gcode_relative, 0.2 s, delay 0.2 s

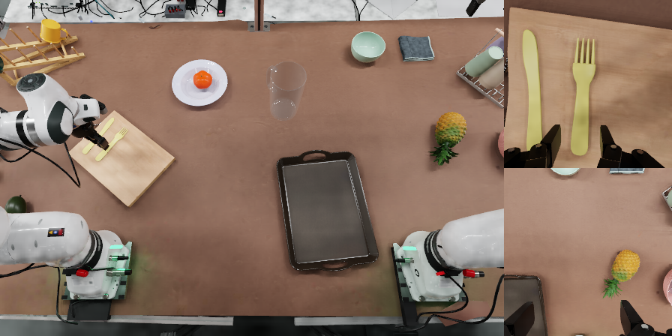R 520 -545 477, -10 1 -99, 8 -100 -2, 89. L 369 572 73, 0 0 -100, -51 -86 1, 45. Camera -89 14 1026, 36 2 -93, 0 -100 -2

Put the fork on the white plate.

T1 G91 G1 X0.0 Y0.0 Z0.0 A0.0 B0.0 C0.0 S89.3
T2 G91 G1 X-0.1 Y-0.1 Z-0.4 A0.0 B0.0 C0.0 S45.2
